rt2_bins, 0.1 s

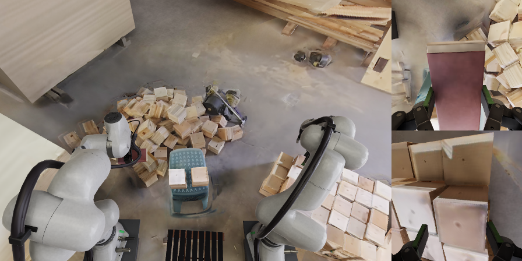R 444 -714 -50, -26 18 -95, 80 -50 -32, 90. L 356 298 163, 0 0 -100, 99 11 0, 71. Camera -180 -15 1244, 54 -1 -84, 0 -100 2

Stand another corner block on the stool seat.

0 126 130 128 128 128 128 0 128 128 128 128 128 128 168
